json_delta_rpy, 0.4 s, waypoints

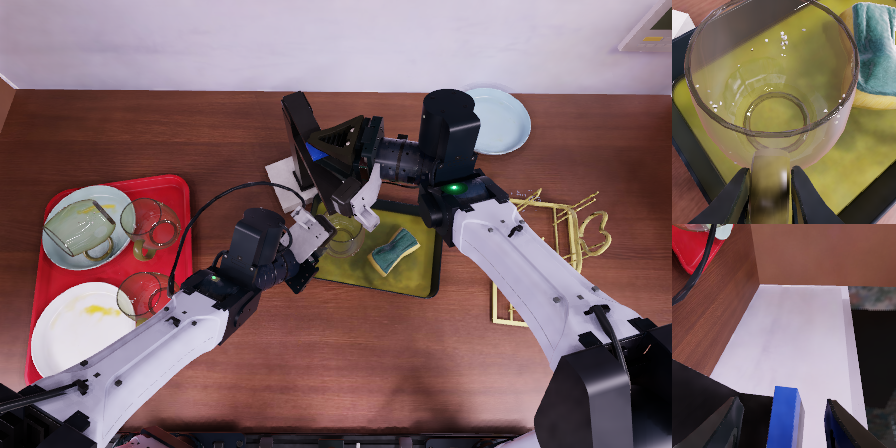R 438 28 260, 26 95 -17, 5 16 99, 37. L 345 38 78, 48 -53 -70, -74 -68 1, 20. Camera 149 -1 707, 36 1 -93, 2 -100 0

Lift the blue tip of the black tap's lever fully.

{"right": {"position": {"x": 7.8, "y": 4.2, "z": 30.7}, "rotation": {"roll": -2.4, "pitch": 15.9, "yaw": -1.1}, "grip": 0.29}, "left": {"position": {"x": -2.0, "y": 1.8, "z": -4.9}, "rotation": {"roll": 0.6, "pitch": 0.5, "yaw": -0.5}, "grip": 0.38}}
